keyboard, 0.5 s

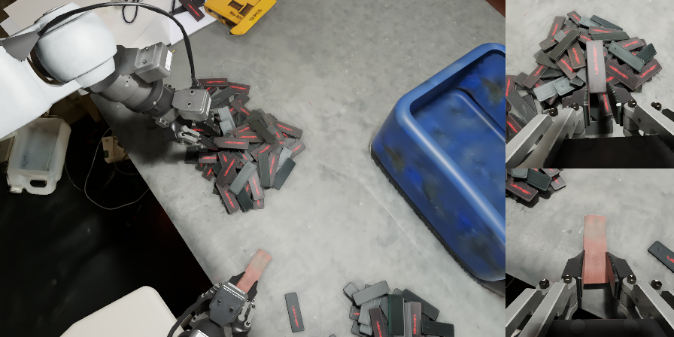R -11 749 76, 37 71 60, 85 0 -53, 26. L -72 693 317, 50 86 -5, -10 -1 -100, 20. Camera 763, 0 93 36, 100 0 0

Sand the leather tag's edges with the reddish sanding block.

R> a1 x26 L> w1 x20
